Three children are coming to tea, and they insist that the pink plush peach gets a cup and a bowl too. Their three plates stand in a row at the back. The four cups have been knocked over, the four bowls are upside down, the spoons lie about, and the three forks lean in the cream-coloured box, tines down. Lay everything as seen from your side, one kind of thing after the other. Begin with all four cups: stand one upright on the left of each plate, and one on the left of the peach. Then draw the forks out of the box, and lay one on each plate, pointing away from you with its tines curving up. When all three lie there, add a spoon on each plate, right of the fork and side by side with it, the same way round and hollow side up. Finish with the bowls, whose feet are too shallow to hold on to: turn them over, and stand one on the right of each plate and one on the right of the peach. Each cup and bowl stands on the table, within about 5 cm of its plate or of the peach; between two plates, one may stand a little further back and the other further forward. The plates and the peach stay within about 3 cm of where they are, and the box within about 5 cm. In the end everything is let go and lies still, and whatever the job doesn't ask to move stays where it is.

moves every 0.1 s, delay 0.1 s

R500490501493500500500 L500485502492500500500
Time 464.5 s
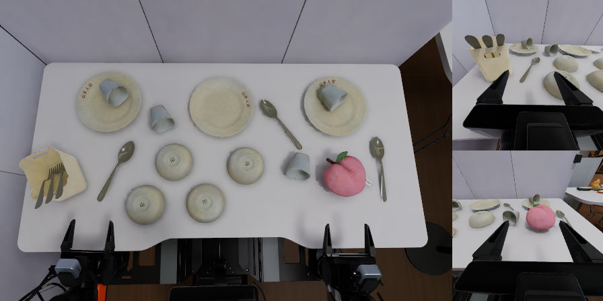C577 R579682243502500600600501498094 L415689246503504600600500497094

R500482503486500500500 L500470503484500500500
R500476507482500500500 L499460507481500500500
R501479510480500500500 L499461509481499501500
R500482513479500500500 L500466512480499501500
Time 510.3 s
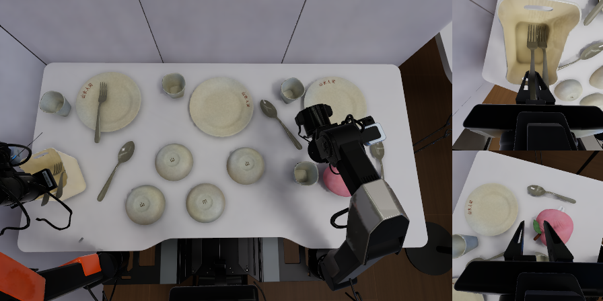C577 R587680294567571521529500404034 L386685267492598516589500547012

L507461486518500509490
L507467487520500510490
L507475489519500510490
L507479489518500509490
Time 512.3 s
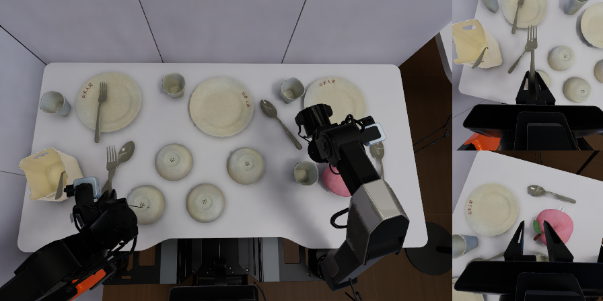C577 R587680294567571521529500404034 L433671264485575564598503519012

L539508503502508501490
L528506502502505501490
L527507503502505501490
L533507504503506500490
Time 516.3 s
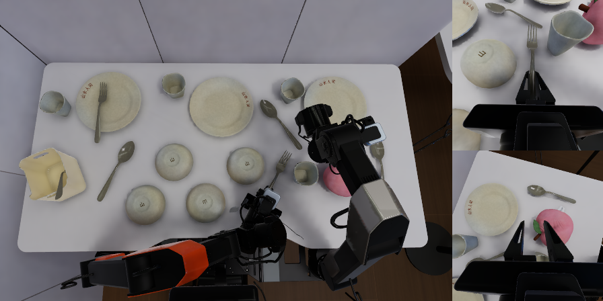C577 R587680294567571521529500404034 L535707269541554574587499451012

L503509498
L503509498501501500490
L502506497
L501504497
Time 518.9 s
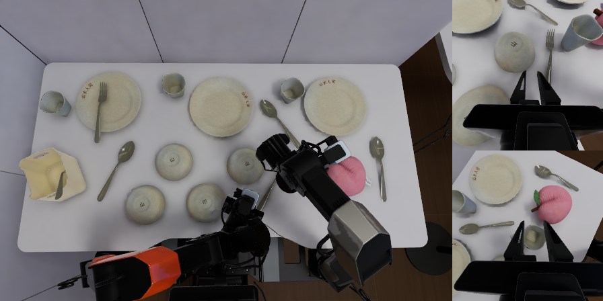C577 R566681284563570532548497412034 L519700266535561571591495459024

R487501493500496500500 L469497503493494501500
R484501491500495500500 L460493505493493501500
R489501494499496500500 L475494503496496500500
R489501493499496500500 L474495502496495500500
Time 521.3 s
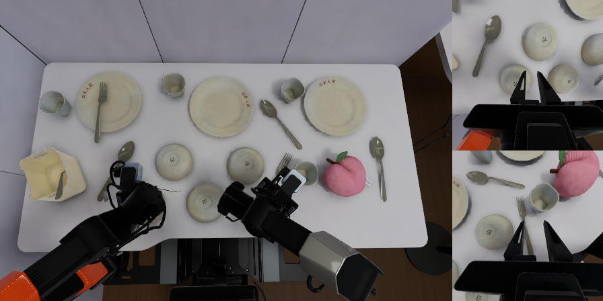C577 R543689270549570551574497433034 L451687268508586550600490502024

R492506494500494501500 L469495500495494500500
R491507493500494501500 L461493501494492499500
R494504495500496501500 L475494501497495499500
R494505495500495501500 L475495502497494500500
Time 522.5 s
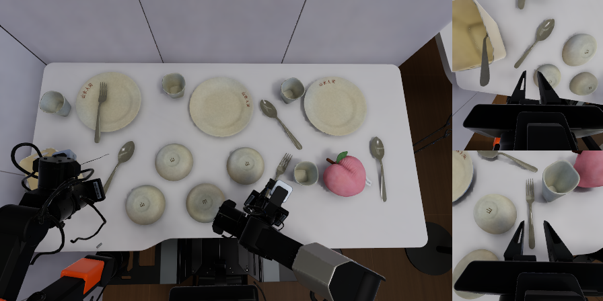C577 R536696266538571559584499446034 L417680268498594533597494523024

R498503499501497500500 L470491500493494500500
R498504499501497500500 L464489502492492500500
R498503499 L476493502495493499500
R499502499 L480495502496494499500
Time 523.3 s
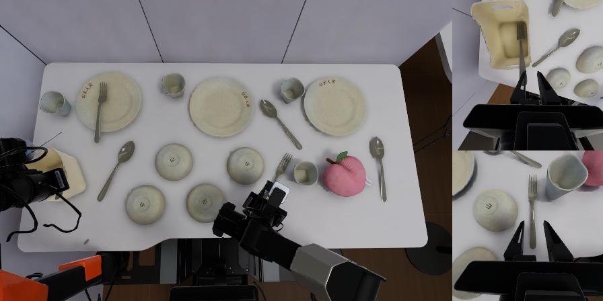C577 R534698266536571561586500449034 L398675268494598518593498537024

R500501499 L489497501497497500500
L492498500
R500502500 L493501501
R500504501 L494504500498499499500
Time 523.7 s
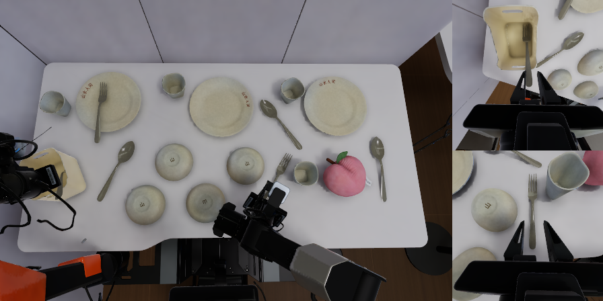C577 R535699266536571561586500449034 L395674269494599516592499539024

R500505501 L494506501
R501505501 L494506501498498500500
R501503501 L495504501
R501502501 L497503500
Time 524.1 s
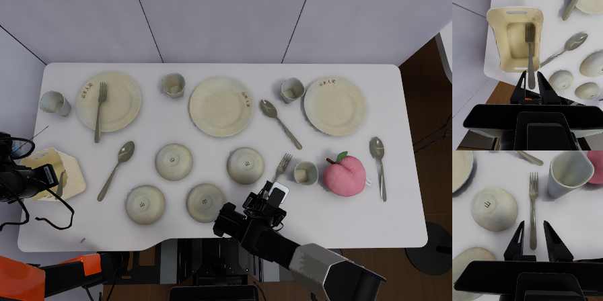C577 R534700266535571561586501450034 L393676269494599514592500540024

L499502500
hold
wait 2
R504509503 L499511502499498499500
R506516506 L498520504499496499500
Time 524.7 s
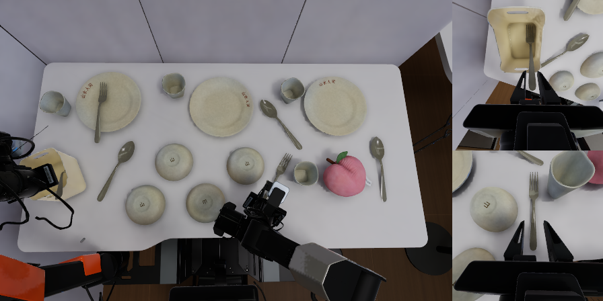C577 R534701266534571561587501450034 L393677269494599514592500540024

R507517506 L499523503499496499500
R506514505499501500500 L500519501499497500500
R504509503 L500511500
R503508502 L500508500
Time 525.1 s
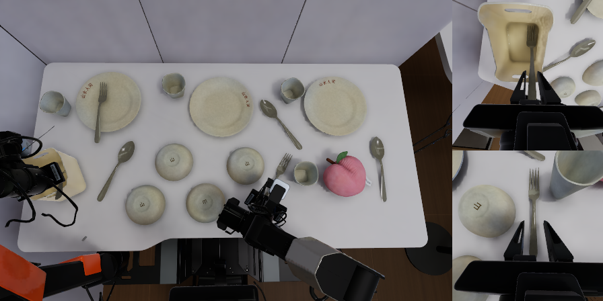C577 R536706269535571561587501450034 L392684270494599512589500545024

R502507502 L500508501
R503507503 L500508501
R502507503 L500508501
R502507502 L500508500
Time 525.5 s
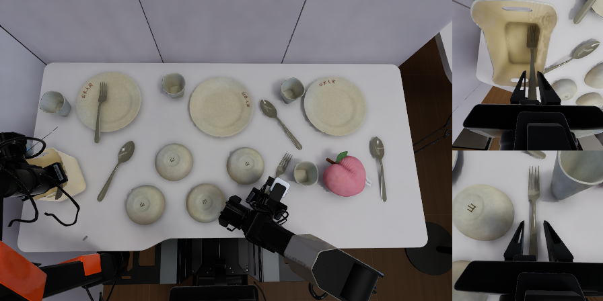C577 R537709270535571561586501450034 L392687271494599512589500545024

R502507502 L500508500
R502506501 L500506500
R501504501499500500466 L501503500501500499476
R500502500499500500466 L501501500500500499476
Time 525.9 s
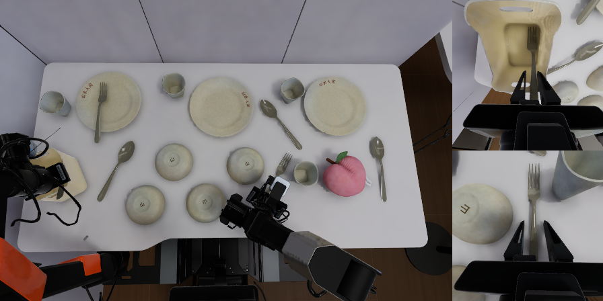C577 R538711271535571561586501450027 L392690271494599512589500545018

R500501500500500500480 L500499499500500500489
R500501499500500500491 L500499500500500500490
R500501499500500500491 L501500500500500500490
R500501499500500500491
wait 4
R500495500 L501489498502500501490
R500490500 L501478497504500501490
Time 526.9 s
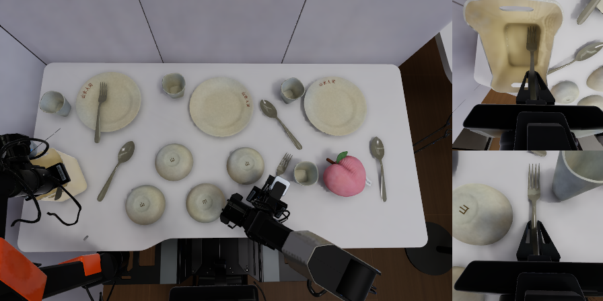C577 R538711271535571561586501450010 L392690271494599512589500545011

R500484502499499501491 L503467494509500504490
R499480505 L504463492513500506490
R499481506 L505471492511500505490
R501478509501499502491 L505474492513500507490
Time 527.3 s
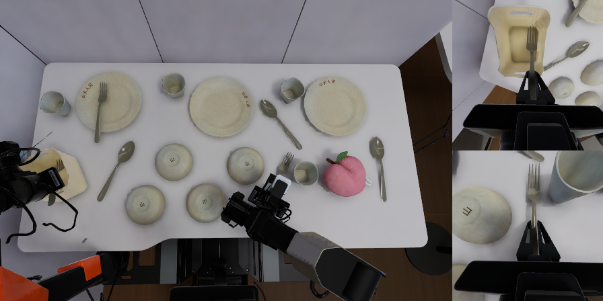C577 R539707271536572560587498451010 L393679268489597523589499545011

R503473512499497502491 L505475490516500508490
R507469518499497504491 L507474488519501509490
R510468521500497504491 L506477489519500509490
R515470524500497504491 L512485498513502506490
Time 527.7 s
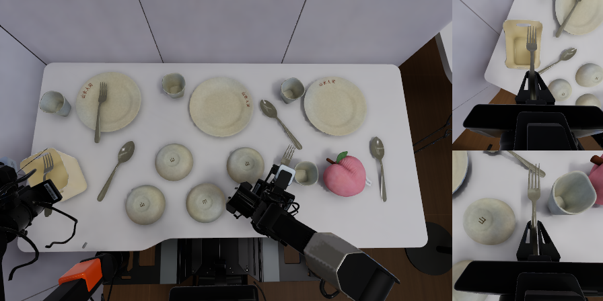C577 R541699276532575559590496457010 L395668264477586545589500546011

R517472525500496505491 L518490506507504503490
R517477522501498504491 L526497515503505502490
R516481519502499504491 L532500519503506502490
R515485518501498503491 L536502521503508502490
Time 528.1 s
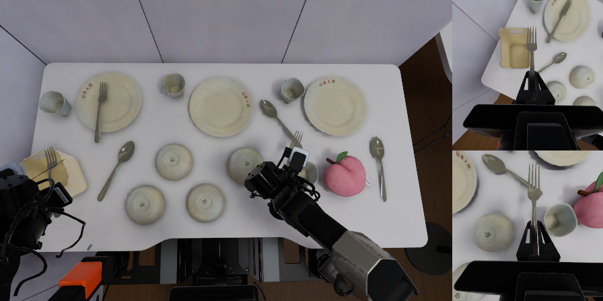C577 R546693283527577558593496462010 L402666267475582552590500544011

R511488513502499503491 L524501514502506501490
R511490513502499502491 L524502514502505501490
R513491514501497502491 L528502517503503502490
R517491516501498502491 L535504520502506502490
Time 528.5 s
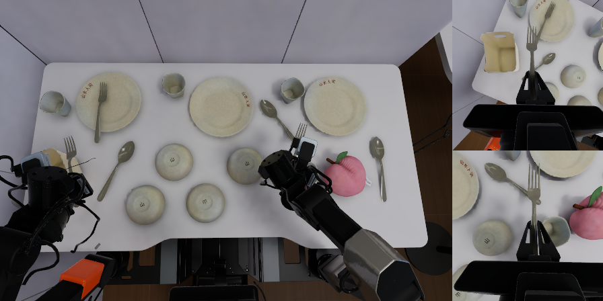C577 R551690289522578558595497468010 L414667274477579556593500538011

R513492512 L524503514501505501490
R512493512501499502491 L523502514502504500490
R513494514501497502491 L528501516503503501490
R518494517502498501491 L535504520503505501490
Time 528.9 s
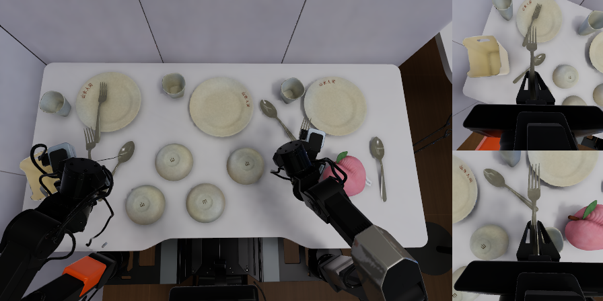C577 R555690293520579558596498471010 L422668279478578559594501533011

R514495512 L525503514502504501490
R513496511501499501491 L523503513502503500490
R514498513500497501491 L528503516503503500490
R518498517501498501491 L534505520503504501490
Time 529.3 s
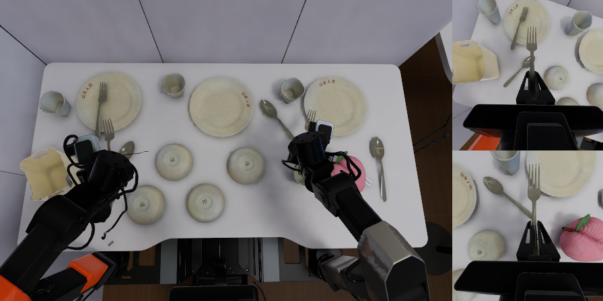C577 R560689298516579559597499475010 L433670285481576561596501529011

R513498512 L524504514502503501490
R513499512501499501491 L523504514503503500490
R514500514501496501491 L527504516504504500490
R519501517502497500491 L534507519503505500490
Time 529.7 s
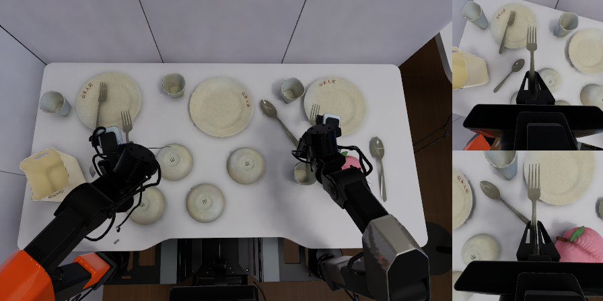C577 R565690303512580559598500480010 L444672292483574565597501524011

R514500512 L524506513502503501490
R513502511501499500491 L523506513502502500490
R513502514501496501491 L527506516503503500490
R517503517501497501491 L533509519504504500490
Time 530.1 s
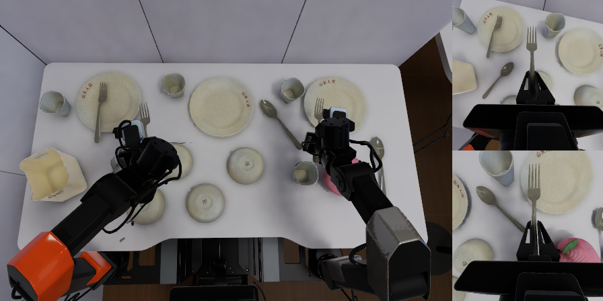C577 R570691308509579561599500485010 L454675297485572568598501520011

R513502512 L523507513502503500490
R513503511501499500491 L523508512502503500490
R513503514502496500491 L527508515503504500490
R517504517502496500491 L533512518504505500490
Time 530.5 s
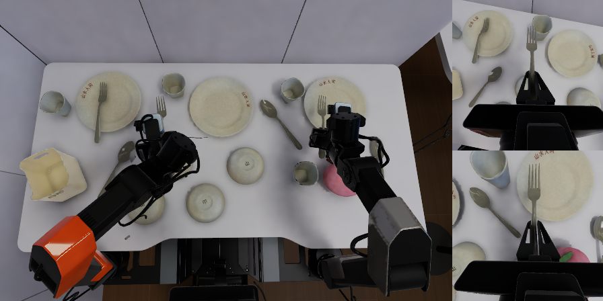C577 R574693311507579560599500489010 L462678302488570570599501516011

R513503512 L522510512502503500490
R513504512501499500491 L521510512502502500490
R513504514502496500491 L526511515504503500490
R516506516502496500491 L532516517504505500490
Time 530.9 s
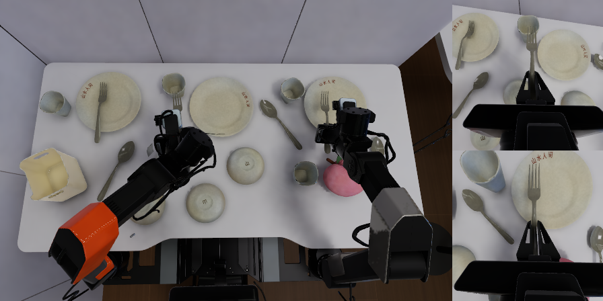C577 R579696316503579561600500495010 L473683309491567573599500512011

R513504512 L521513511502503500490
R510504510502499500491 L520512511502503500490
R508505510502498500491 L525513514503504499490
R509508509502498500491 L530519516504504499490
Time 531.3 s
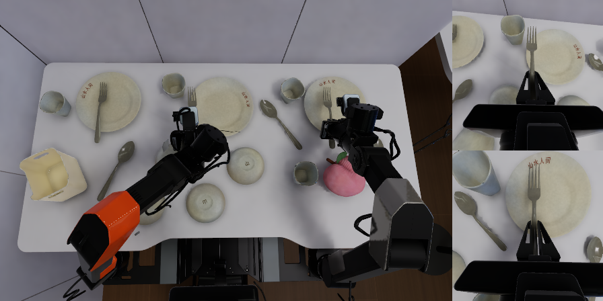C577 R582699320501578562600500498010 L480688313494566575600500508011

R507506506 L520516510502503500490
R506506505 L516517508502503500490
R504506505 L516516509503502499490
R504507504501499499491 L516519507502502500490
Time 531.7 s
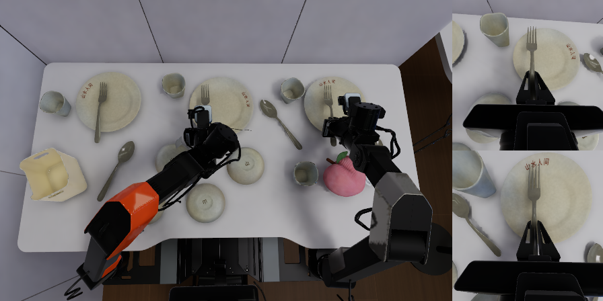C577 R584702322500577563600500499010 L488695318498563578600499504011

R503506503 L513520505501502501490
R503503503 L509513504
R502501503 L505509503
R502501503 L503508501501501500490
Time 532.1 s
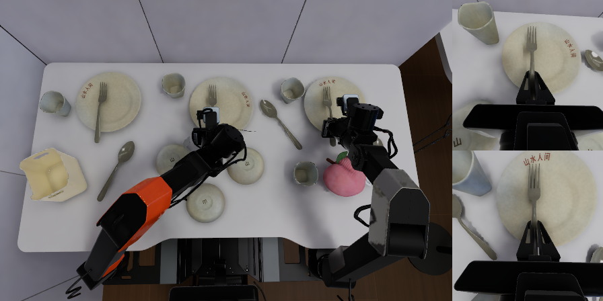C577 R585705323500578563600500500010 L493702320499562578600499502011

R502501503 L503509501
R502501502 L502509501
R502501502 L503508501
R501500502 L503507500
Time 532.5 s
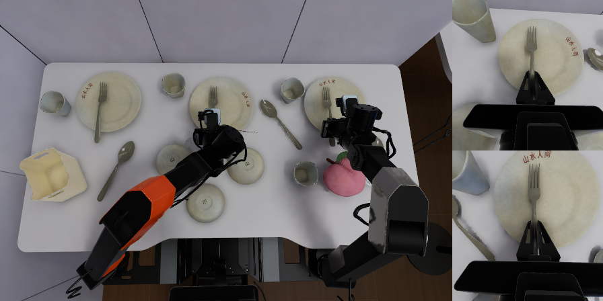C577 R585707323500578563600500500010 L493705320499562579600499501011

R501500502 L503507500
R501500502 L502505500
L501503500
hold
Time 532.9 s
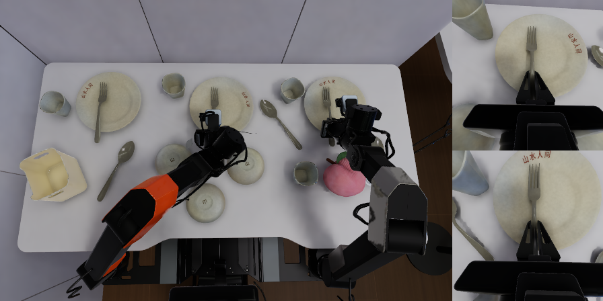C577 R585707323500577564600500500010 L494707320499562579600499501011

hold
hold
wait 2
R501499500501499500515 L501500500500501500514
R501499500501499500515 L501499500500501500514
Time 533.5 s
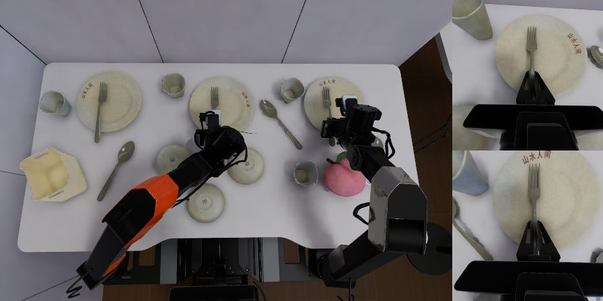C577 R585707323500577564600500501012 L494707321500561579600500501013

R500499500500500500511 L500499500500500500511
R500498501
R500493498 L499493496
R500488495 L498486492
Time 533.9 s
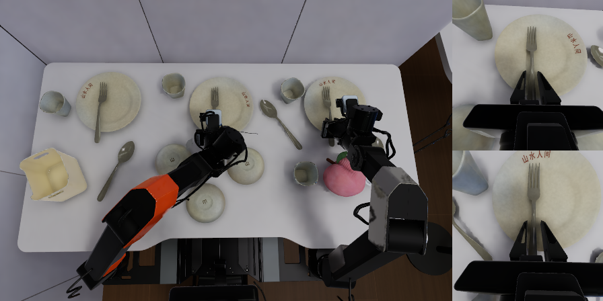C577 R585707323500577563600500501023 L494707320500562579600500501024

R502479491 L491479486499502500500
R505471488 L484476483498503500500
R510471484503500500511 L474482482496505501510
R514473482503500500511 L468488483495505501510
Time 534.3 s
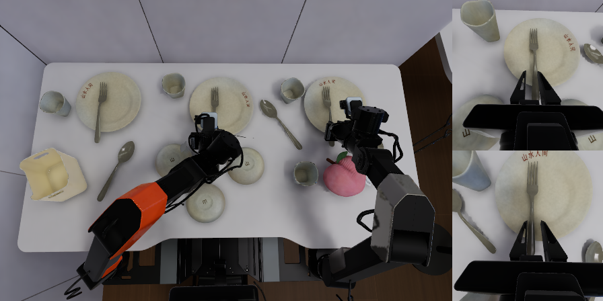C577 R586702319500578562600500501025 L491700315503563577600500497026

R516476479502500500506 L463492484494504502506
R511484485 L476494490497503501500
R512486484 L476494490497503501500
R515487480502499500500 L470497487495504501500
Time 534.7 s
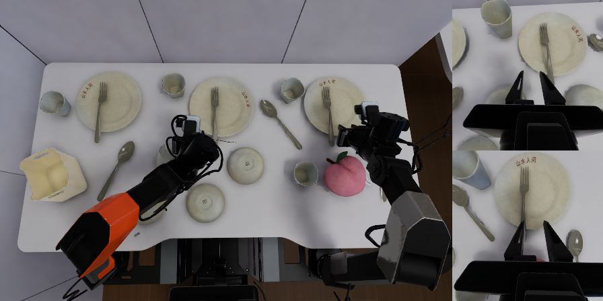C577 R591695313499577564600500501033 L480697309507568573599501490034

R520485475 L462494485495504501500
R514487483 L474495490497502501500
R514489482 L475497490497502501500
R516491478502500500500 L470499487495504501500
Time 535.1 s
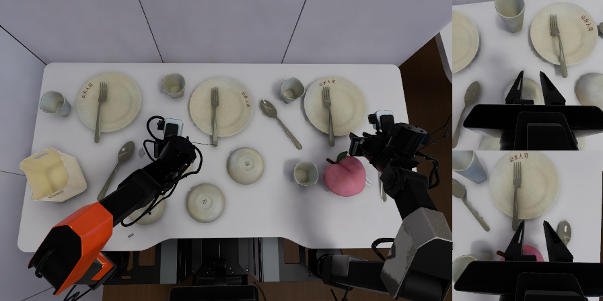C577 R597691306499576565600500502033 L470695304510572569599502484034

R521492473 L462496485495504501500
R515492482 L474495490497502501500
R515495482502501500500 L474498489497502501500
R517497478 L469500487495504501500
